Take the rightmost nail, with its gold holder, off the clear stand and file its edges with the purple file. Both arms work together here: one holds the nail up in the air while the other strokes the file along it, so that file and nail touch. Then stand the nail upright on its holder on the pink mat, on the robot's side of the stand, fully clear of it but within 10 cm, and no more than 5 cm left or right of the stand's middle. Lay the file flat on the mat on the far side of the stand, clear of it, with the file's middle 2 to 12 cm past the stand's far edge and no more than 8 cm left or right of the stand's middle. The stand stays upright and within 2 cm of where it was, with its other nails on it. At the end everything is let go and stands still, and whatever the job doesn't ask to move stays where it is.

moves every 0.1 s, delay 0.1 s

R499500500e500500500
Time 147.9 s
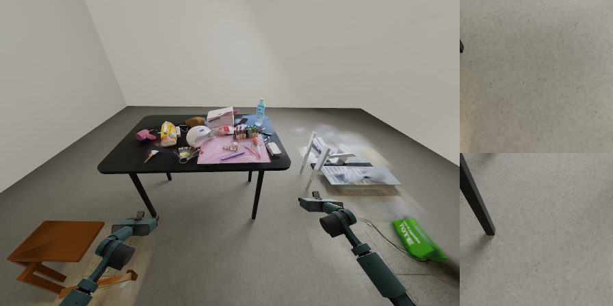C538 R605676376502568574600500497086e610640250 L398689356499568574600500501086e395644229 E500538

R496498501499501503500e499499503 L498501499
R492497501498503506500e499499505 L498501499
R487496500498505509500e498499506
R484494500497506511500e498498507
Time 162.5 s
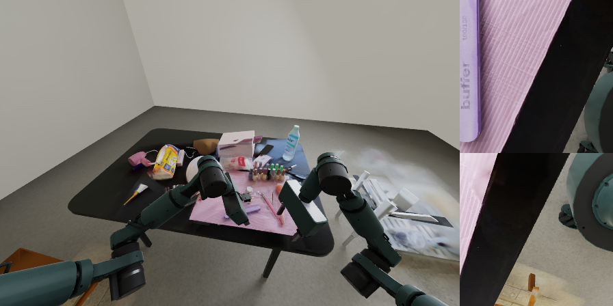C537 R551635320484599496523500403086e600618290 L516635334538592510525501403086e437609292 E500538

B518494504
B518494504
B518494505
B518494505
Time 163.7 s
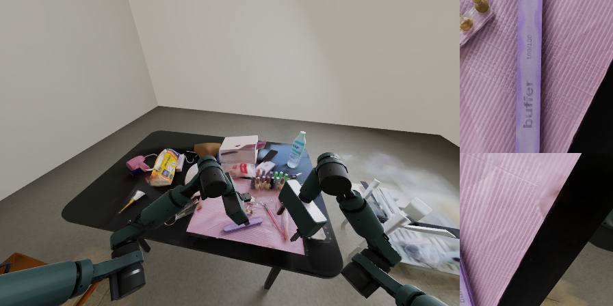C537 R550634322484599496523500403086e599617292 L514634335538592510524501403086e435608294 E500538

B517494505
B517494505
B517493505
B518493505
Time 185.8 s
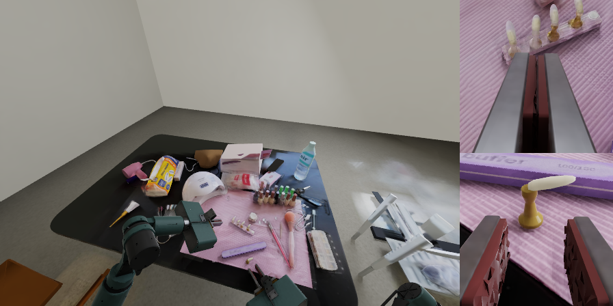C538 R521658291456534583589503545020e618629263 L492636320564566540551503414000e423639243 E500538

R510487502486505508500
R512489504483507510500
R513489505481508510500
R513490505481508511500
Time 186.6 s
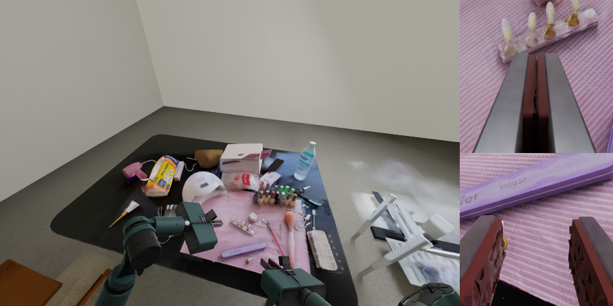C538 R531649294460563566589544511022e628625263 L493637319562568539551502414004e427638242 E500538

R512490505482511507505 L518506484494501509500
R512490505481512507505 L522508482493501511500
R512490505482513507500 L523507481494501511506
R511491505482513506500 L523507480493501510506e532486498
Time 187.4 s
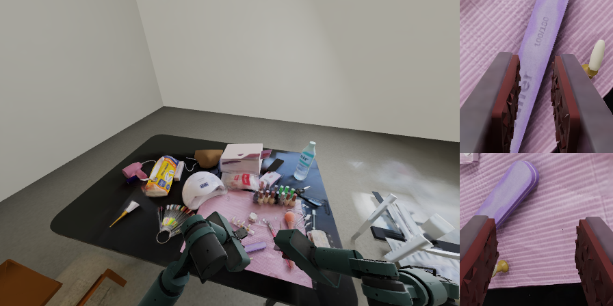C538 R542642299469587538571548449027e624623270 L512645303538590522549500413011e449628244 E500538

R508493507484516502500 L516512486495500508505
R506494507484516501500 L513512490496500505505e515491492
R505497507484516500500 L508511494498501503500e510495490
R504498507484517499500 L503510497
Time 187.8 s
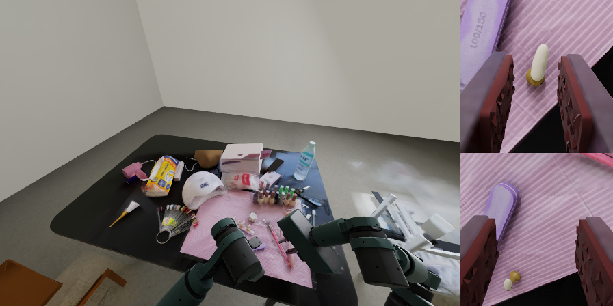C538 R546640302475594522554533423027e616622275 L518650298528595515548500412016e455623243 E500538

R503499507484517498505 L500506499
R502499508485517498505 L500503500
R502499508487515498500
R501499506489512498500 Le505497493
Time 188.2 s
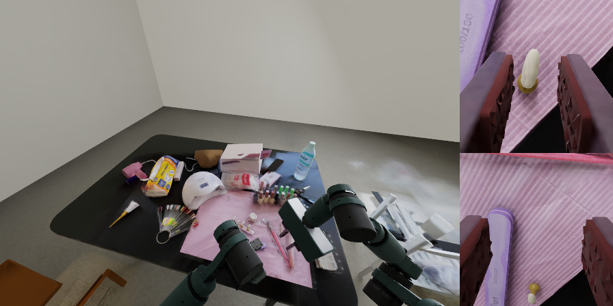C538 R547640305482598505532511406032e608620280 L519652297528595515548500412016e456623242 E500538

R501500504492509499500 Le506497492
R501500503495505499500
hold
hold
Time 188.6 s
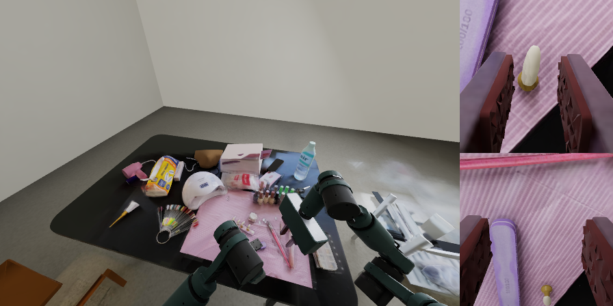C538 R548639307484599497521500402032e605619282 L518652297528595515548500412016e457623240 E500538

hold
hold
hold
hold
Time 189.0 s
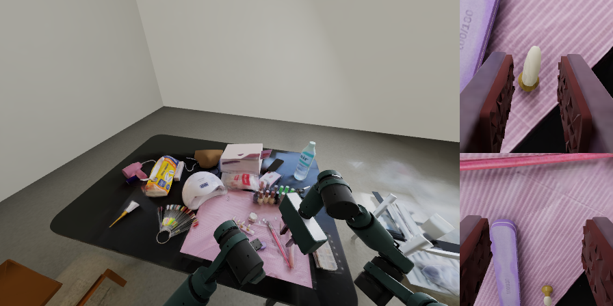C538 R548639307484599497521500402032e605619282 L518652297528595515548500412016e457623240 E500538

hold
L499503500500511500500
L498506500500523501500
L498507501500514501500
L498507502
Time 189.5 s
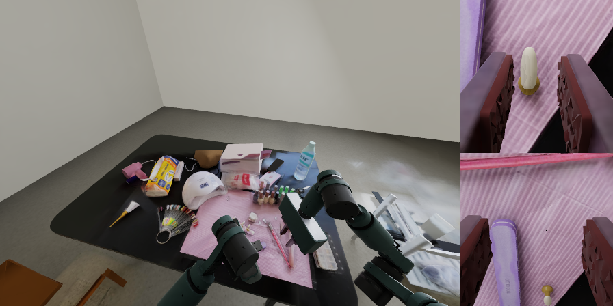C538 R548639307484599497521500402032e605619282 L519653297530595510532500405016e456623243 E500538

L499508501
L500508500
L500507500e503500491
L500506500e504499490
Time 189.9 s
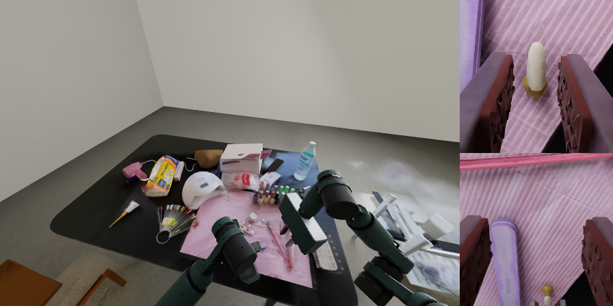C538 R548639307484599497521500402032e605619282 L518656298529595509530500404016e454624243 E500538

L500505499
L500503499
L500501500500500500484
L500500500500500500484
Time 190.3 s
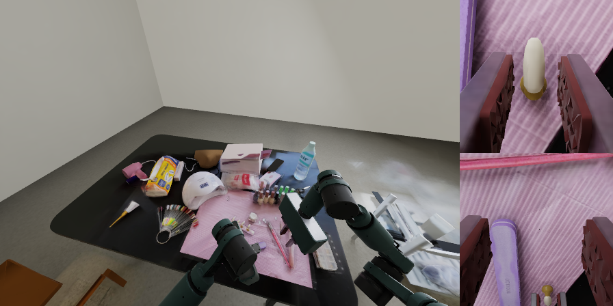C538 R548639307484599497521500402032e605619282 L518659297529595509529500404012e455624241 E500538

L500500500500500500494
L500500500500500500494
L500500500500500500494
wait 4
R499501500 L500498500
R498501500 L500495500
R491505502 L500490500
R492505502e496502499 L500492500e500500504
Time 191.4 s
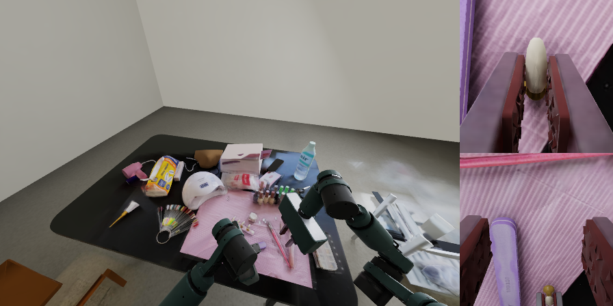C538 R548639307484599496521500402032e605619282 L518659297529595509529500404007e455624241 E500538

R490506503 L500491501
R479514506 L495484503501499497494
R471519507 L491481505502498495494
R474520506 L483483510504496492494
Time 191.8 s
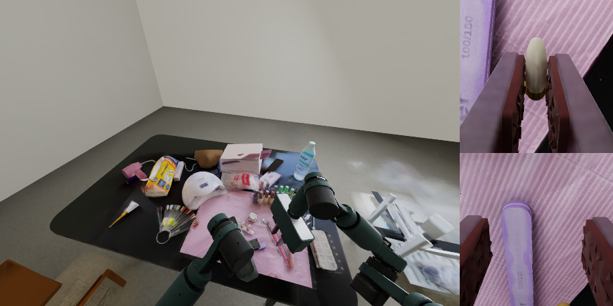C538 R540644309484599497520500402032e601619282 L517652298532594510531500405007e455624241 E500538

R478521506500500501500 L477484514506494488494
R486516504 L471486516507493486494e484515479
R493512501 L467487518508493485494e483514476
R498507500 L466487518507492484494
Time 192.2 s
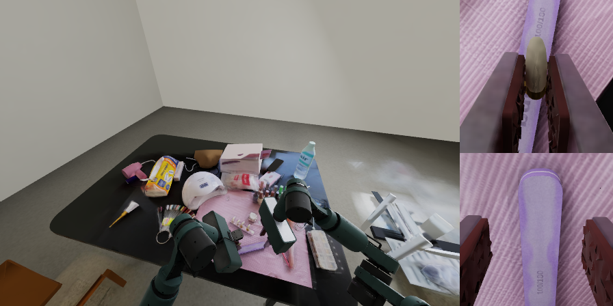C538 R532651311483598496520500402032e597620281 L508645304545587521537503407007e450628237 E500538

R500503500 L466488518507492484494
L467487518508492483494
L465487519507492484494
L470489516506493486494
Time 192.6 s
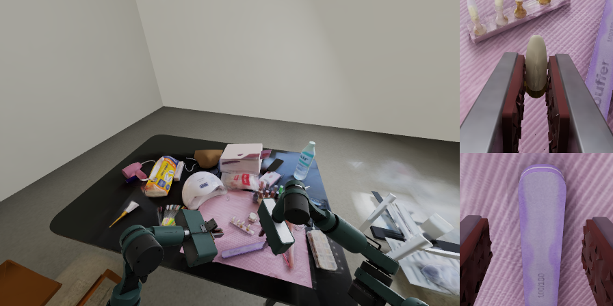C538 R531653311483598497521500402032e597620281 L491638313563567539550502414007e440634227 E500538

L475490513506494488494
L483493508504496492494
L490496505502498495494
L495498503
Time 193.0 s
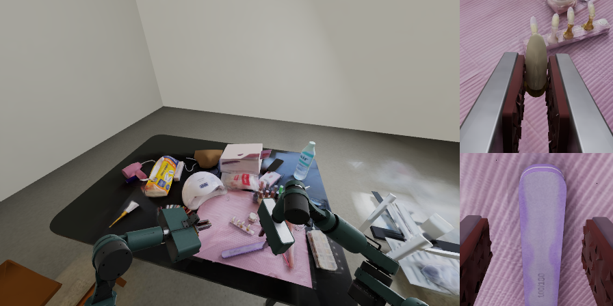C538 R531653311483598497521500402032e597620281 L482634318569553548557500418007e435636222 E500538

hold
hold
hold
R496505498
R492510495
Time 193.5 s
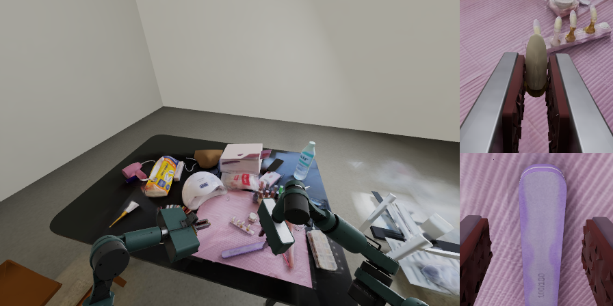C538 R531653311483598497521500402032e597621280 L481634319570552549557499418007e435636222 E500538

R491513496
R490515497
R491513498
R492510498
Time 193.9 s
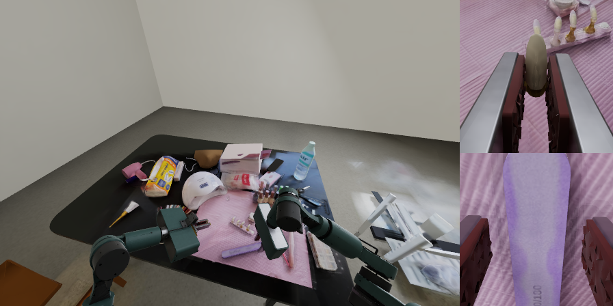C538 R527659310483598497520500402032e595622278 L481634319570552549557499418007e435636222 E500538

R494506499
R497504499
R499502499500499499469
R500501500500499499469
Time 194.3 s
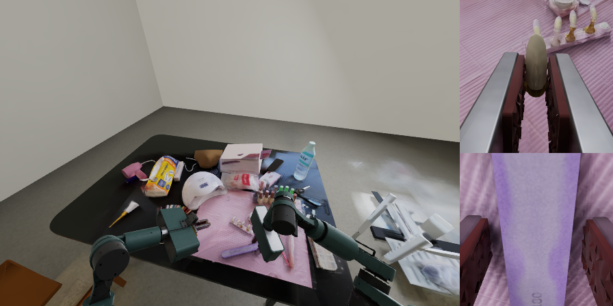C538 R525662309483598497521500402025e594623278 L481634319570552549557499418007e435636222 E500538

R499500500500500500482
R500500500500500500482
R500500500500500500482
R500496500
R500492500
R500484501499501500490
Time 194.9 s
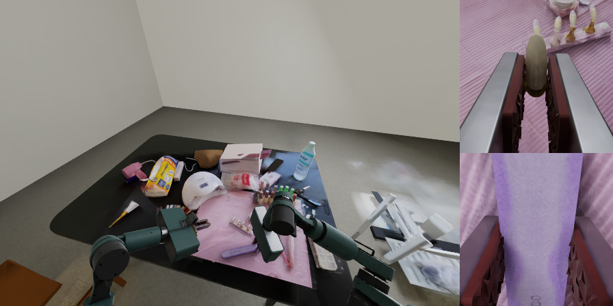C538 R525661309484599496521500402019e593622278 L481634319570552549557499418007e435636222 E500538

R499478501499502501490
R499476502496506501490
R499475503492510501490
R498478505489514502490
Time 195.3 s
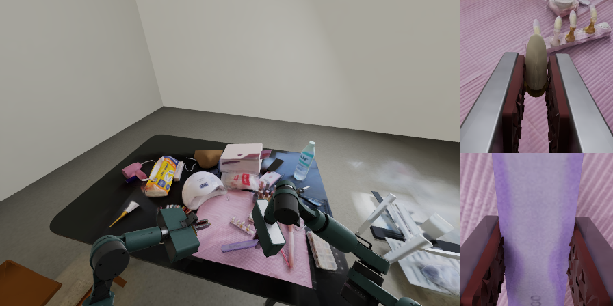C538 R525652310483598493515495401019e591619281 L481634319570552549557499418007e435636222 E500538

R497481506486517502490
R498482506485518503490
R497482506485518503490
R497483507485518502490
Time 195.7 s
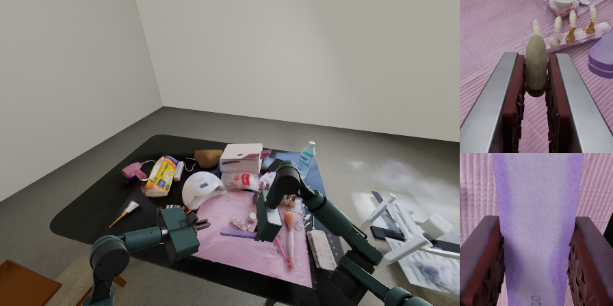C538 R524644312475594478489474404019e586615285 L481634319570552549557499418007e435636222 E500538

R497483507485519502490e489494504
R498483507485519503490e490495503 L502500500
R497482506484518503490 L504500501
R497482506484518502490 L511500504
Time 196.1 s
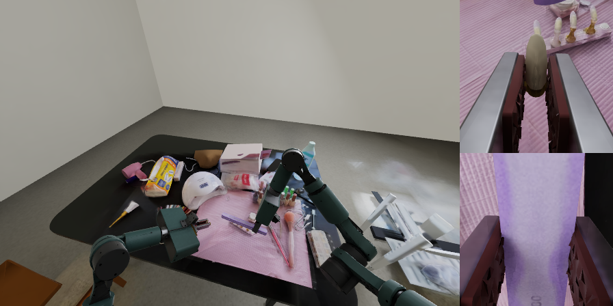C538 R523637315465588467467455417019e583613287 L481634319570552549557500418007e435636222 E500538

R498483507485519503490 L517500507
R497484507486518503490 L525500509
R496485506486517502490 L532499511
R492489501490513502490 L530499511
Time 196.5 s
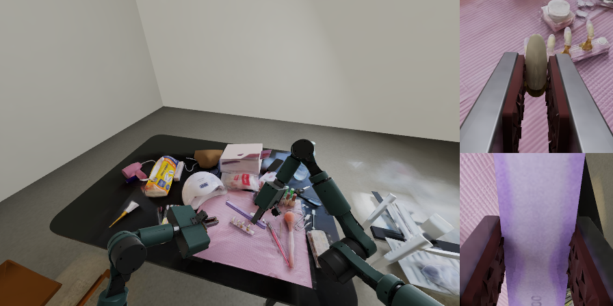C538 R522629318450576458447435446019e582611289 L490635322570553548557500418007e439635223 E500538

R489493496493509501490 L526499510500499500494
R487497493496504501490 L518499507
R487501491 L511499504
R490502493 L505500502
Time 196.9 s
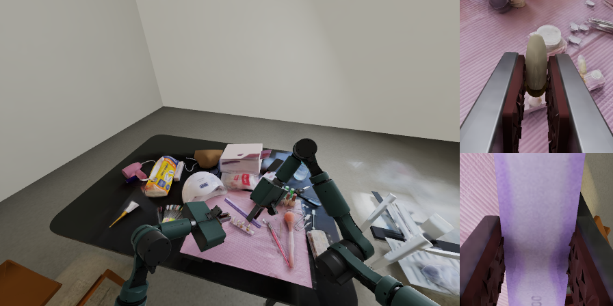C538 R517626316444571458442430458019e581612288 L500634325570553549558500418007e444632226 E500538

R493501496
R497501498
hold
hold
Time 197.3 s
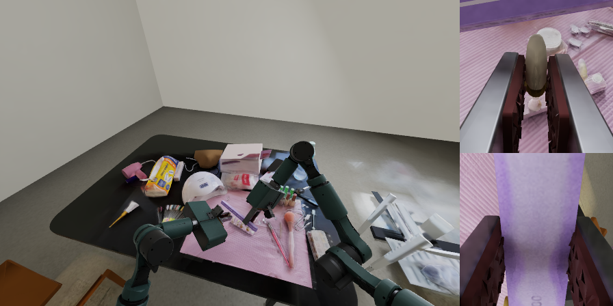C538 R515627315444571457443429458019e579613287 L501634326569553549558500418007e444632226 E500538

hold
R499501498
R497503497
R494505501500501500490
R492504505501502501490
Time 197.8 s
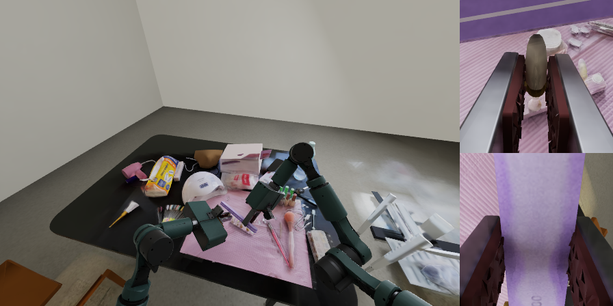C538 R514628314444571458443430458019e579613286 L501634326569553549558500418007e444632226 E500538

R490504507
R489504508
R490503509501501500490
R493501507
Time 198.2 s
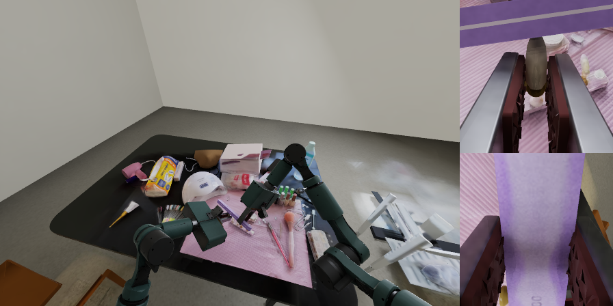C538 R510630317442571460442429459019e577612287 L500635326569553549558500419007e444632226 E500538

R494501506501501501490
R492501508
R498501501501501501490
R505499493501502501490
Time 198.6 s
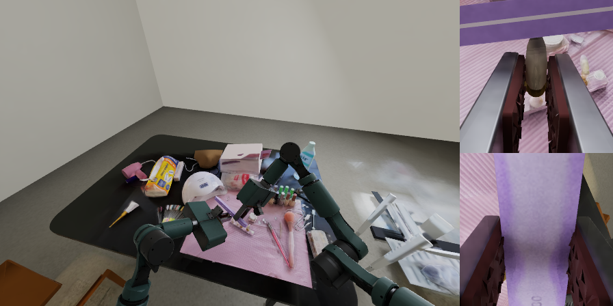C538 R507630320441571462442430459019e576611287 L500635326569553549558500418007e444632226 E500538

R508499490
R509499490501501500490
R509499489
R507500491
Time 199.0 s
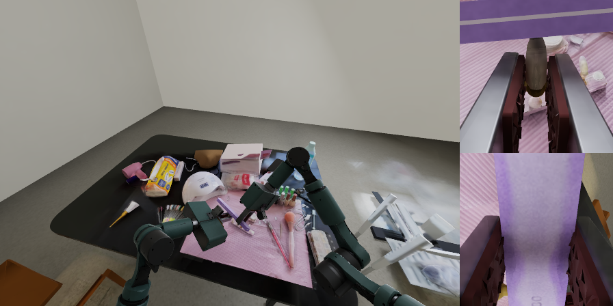C538 R510629316440571464442430459019e578615284 L500635326569553549558500418007e444632226 E500538

R506500492501501501490
R507500491
R501502498501501501490
R494502506501502501490e494500498
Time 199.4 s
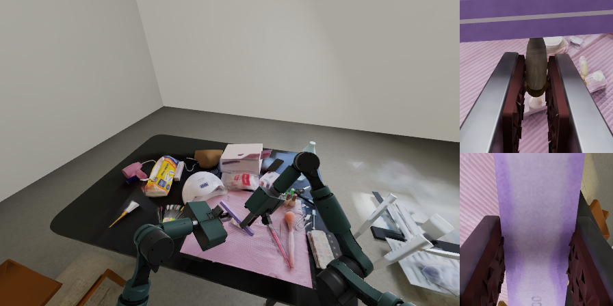C538 R512629313438571465442430458019e579618281 L500635326569553549558500418007e444632226 E500538

R492501509
R491500510501501501490
R491501511
R493501508
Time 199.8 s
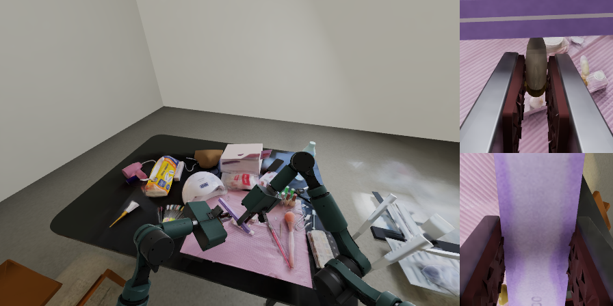C538 R509630317437570467442429460019e577618282 L500635326569553549558500418007e444632226 E500538

R494500507501501501490
R493500508
R499500501501501501490
R505500493502502501490
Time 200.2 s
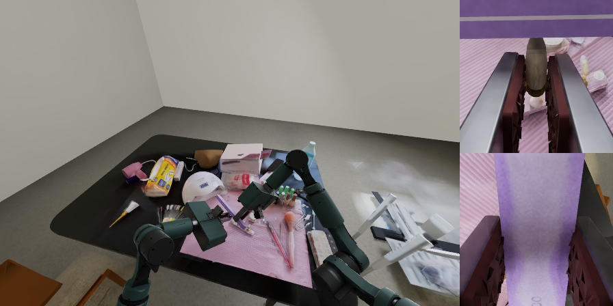C538 R507630320436570469443429459019e577617282 L500635326569553549558500418007e444632226 E500538

R507502489
R507501488
R508501488
R506500491501501500490
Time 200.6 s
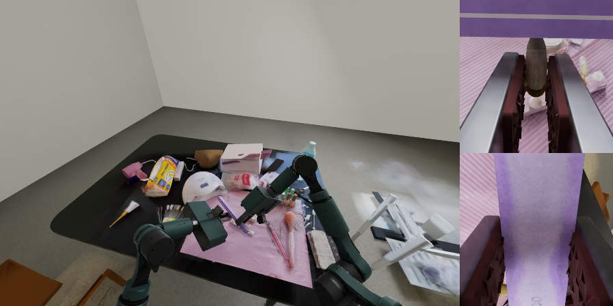C538 R509630315435570472443430458019e577620279 L501635326569553549558500418007e444632226 E500538

R505500492
R506501491501501501490
R501501498501502502490
R495502506
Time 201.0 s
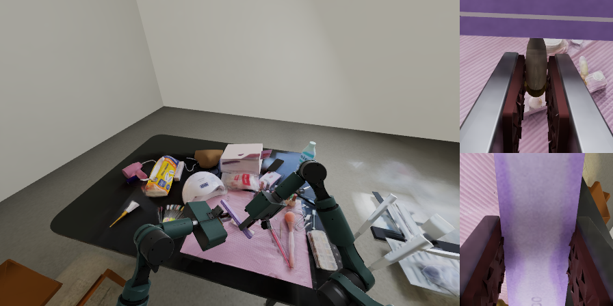C538 R511630312433570474443430458019e578623275 L501635326569553549558500418007e444632226 E500538

R492501509501501500490
R492500511
R492500511501501501490
R494499508
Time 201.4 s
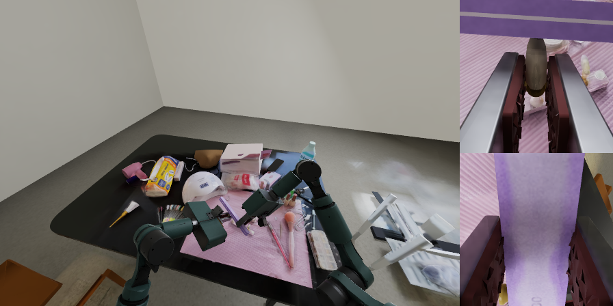C538 R509631316433570475442429459019e578622276 L500635326569553549558500419007e444632226 E500538

R495500508
R494500509501501501490
R496499505
R501500498
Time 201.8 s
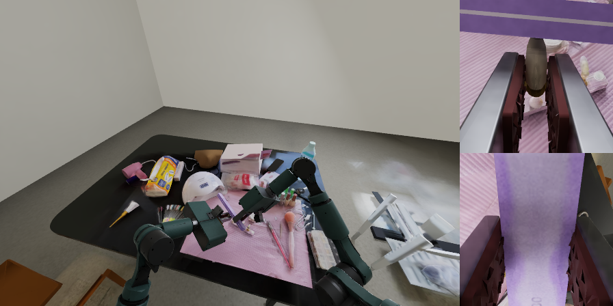C538 R506631319431569477442429459019e577621278 L500635326569553549558500418007e444632226 E500538

R504501494501501500490
R504501493
R503500494
R503500494500501501490
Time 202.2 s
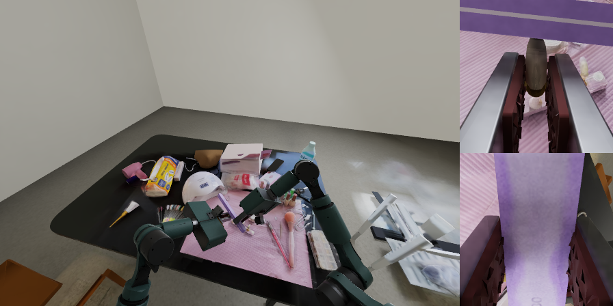C538 R507631318431569479443430458019e577622276 L501635326569553549558500418007e444632226 E500538

R504501495
R504501495
R502501495
R502501496
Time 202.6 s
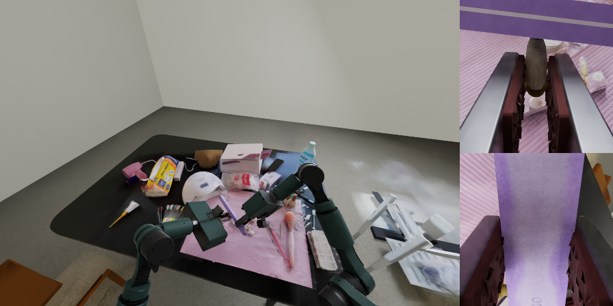C538 R508631315430569479443429459019e578624274 L501635326569553549558500418007e444632226 E500538

R502500497501501500490
R502500496
R502502495
R501503496
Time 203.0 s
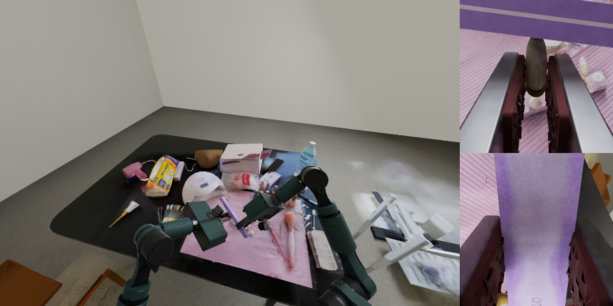C538 R509631314430568480443429458019e578625272 L501635326569553549558500418007e444632226 E500538

R501502496
R501501496
R502501497
R502500497500501500490
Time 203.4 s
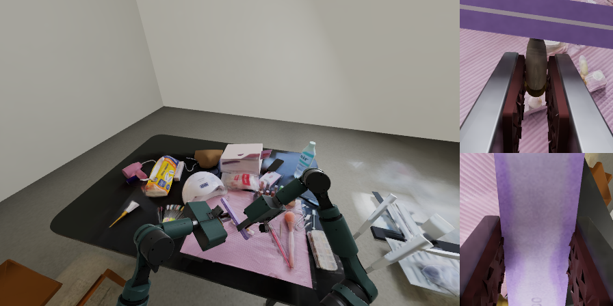C538 R509632312430569481443430458019e579626270 L500635326569553549558500418007e444632226 E500538

R502500496
R502501496501500501490
R502501498
hold
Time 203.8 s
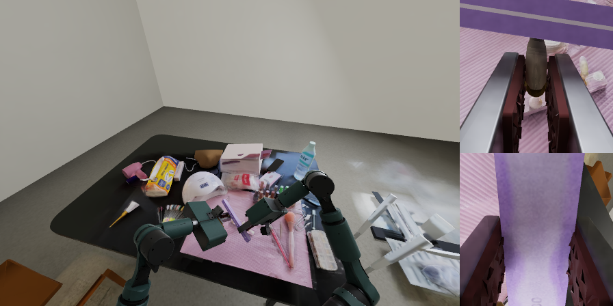C538 R510632311429568482443429459019e579627269 L501635326569553549558500418007e444632226 E500538

hold
R500500499
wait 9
R502500502 L499502499
R504499504501499499490 L497504498500501501494
R506500508503495497490 L497507496498503505494
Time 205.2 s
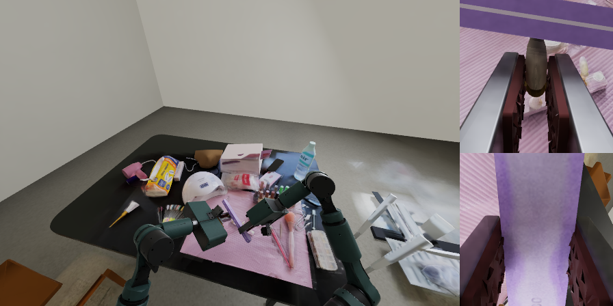C538 R511632311429568482443430458019e580627269 L500635326569553549558500418007e444632227 E500538

R508501512505492496490 L498509495497505507494
R509503518508489494490 L501511494496509512494
R509506521511486493490 L503512493495511515494
R508507523512484492490 L504511494495512517494
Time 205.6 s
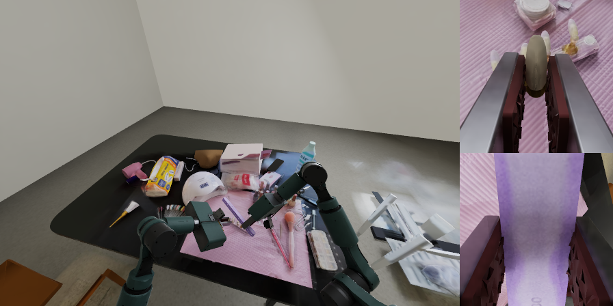C538 R514633315436574479444437446019e581624275 L500639323567563540551502414007e444632231 E500538

R507508523512483491490 L505511494494513518494
R507507524512483490490 L505510495493513518494
R507508523512483490490 L505509495494513518494
R507508523512483491490 L505510494494513517494
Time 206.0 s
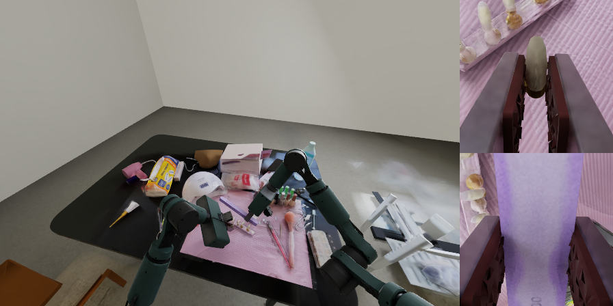C538 R517637326454587479457458420019e583613287 L502645319551584519529504405007e447627248 E500538

R507507524512483491490 L505511495494512516494
R507508524513483491490 L503514497496509512494
R507508524513483491490 L503516498497507509494
R507508523512483491490e488488505 L501517499498504505494
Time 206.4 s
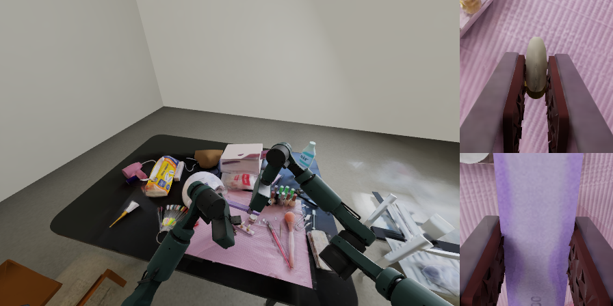C538 R521641336472595487476480405019e581605293 L505651317534594505513501401007e450622258 E500538

R507507522511484491490e488490503 L500518499
R504505517509488493490 L500515499
R503504513507491495490 L500511499
R502502508504494497490 L500506500
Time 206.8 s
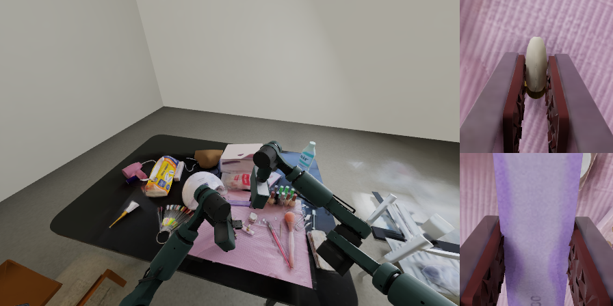C538 R523644345485599497497497400019e578601295 L505657317531595504511500401007e449622258 E500538

R500500504502498499490 L499504500e495502502
R500500502e494502497
Re495502497
hold
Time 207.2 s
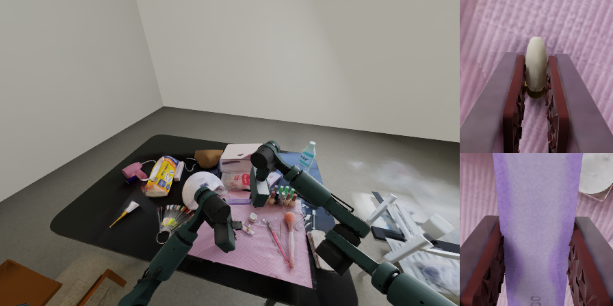C538 R524644347487599501500501400019e577601295 L505659317531595504510500401007e448623258 E500538

hold
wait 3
L500500500500500500514
L500500500500500500514
L500500500500500501506
